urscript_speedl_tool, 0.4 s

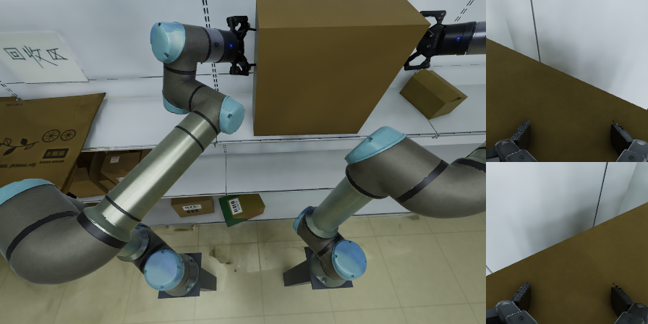R 463 367 661, -74 38 55, 2 83 -55, 88. L 32 365 642, 63 40 66, -3 -84 54, 88. Camera 1757, -1 85 53, 100 1 0

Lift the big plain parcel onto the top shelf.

speedl(in_tool([0.012, -0.001, -0.014, 0.00, 0.00, 0.00]), a=5) # right
rq_move(0) # right
speedl(in_tool([0.014, 0.000, -0.013, 0.00, 0.00, 0.00]), a=5) # left
rq_move(0) # left
